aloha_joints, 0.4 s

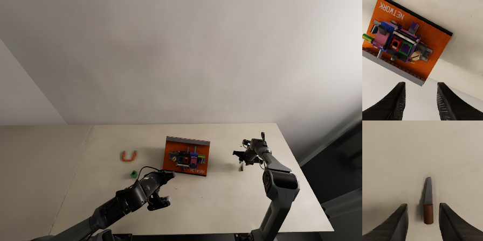R joints -8 118 -81 1 54 12, 403 -369 51, 8 -1 -100, -38 -93 -2, 34. L joints -55 66 -60 24 57 103, 223 103 276, 61 -24 -76, -12 92 -38, 34. Camera -52 34 926, 67 -2 -74, -1 -100 2
[-0.962, 1.151, -1.054, 0.412, 0.987, 1.799, 0.34, -0.131, 2.051, -1.414, 0.022, 0.943, 0.201, 0.34]

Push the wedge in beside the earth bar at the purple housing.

[-0.966, 1.142, -1.050, 0.398, 0.978, 1.813, 0.35, -0.132, 2.066, -1.419, -0.008, 0.931, 0.211, 0.34]
